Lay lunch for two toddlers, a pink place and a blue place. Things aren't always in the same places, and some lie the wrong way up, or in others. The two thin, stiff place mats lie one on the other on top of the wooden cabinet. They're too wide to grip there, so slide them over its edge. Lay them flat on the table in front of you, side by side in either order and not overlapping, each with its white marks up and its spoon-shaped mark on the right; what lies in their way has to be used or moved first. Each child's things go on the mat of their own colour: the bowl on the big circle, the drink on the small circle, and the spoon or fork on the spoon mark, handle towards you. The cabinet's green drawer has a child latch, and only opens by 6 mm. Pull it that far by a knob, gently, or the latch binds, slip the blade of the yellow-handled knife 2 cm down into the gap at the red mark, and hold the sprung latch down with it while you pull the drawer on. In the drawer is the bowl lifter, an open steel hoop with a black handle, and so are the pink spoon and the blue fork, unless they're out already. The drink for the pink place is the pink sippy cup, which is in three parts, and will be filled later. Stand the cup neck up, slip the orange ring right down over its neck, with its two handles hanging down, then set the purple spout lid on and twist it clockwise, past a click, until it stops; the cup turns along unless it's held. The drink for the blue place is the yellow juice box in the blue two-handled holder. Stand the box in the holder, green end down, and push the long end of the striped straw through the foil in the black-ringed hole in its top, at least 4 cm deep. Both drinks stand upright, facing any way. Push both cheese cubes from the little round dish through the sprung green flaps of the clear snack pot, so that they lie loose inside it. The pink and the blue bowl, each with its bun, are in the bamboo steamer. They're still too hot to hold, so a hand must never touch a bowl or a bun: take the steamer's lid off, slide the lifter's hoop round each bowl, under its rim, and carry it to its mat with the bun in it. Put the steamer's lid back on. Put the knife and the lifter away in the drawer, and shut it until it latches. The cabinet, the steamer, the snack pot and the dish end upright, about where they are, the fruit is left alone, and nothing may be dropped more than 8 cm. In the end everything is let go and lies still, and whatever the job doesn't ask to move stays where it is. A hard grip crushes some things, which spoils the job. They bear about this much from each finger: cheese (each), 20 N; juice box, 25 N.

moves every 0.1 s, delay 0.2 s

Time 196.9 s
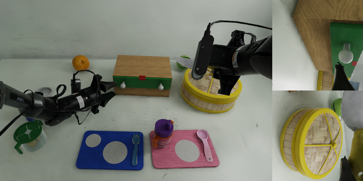C542 R553569354504563577508423563026 L481607372566525571516403519035

R470491523500477468490 L501502499
R470491523501478468490
R469491524503478468490
R468490525504479467490
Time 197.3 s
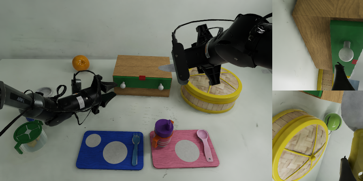C542 R543569362505564577464429561026 L482608371566525571516403519035

R467490525506480467490
R466489525508481466490
R465488526510482467490
R465487527512482467490
